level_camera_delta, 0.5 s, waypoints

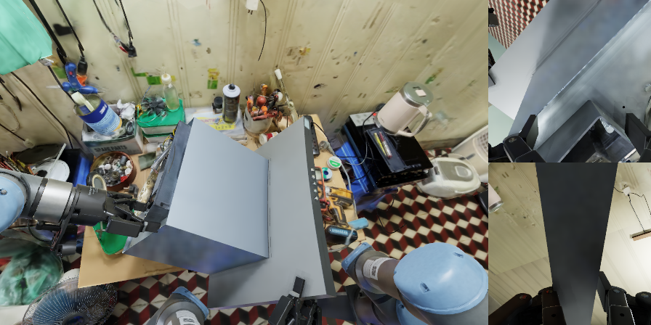R 189 582 25, 31 -20 93, -83 -54 16, 38. L -151 577 162, 81 58 2, -45 61 65, 87. Camera 979, 8 87 48, 100 -9 0

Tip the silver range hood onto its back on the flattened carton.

R511488515497497500462 L500506498498500500499
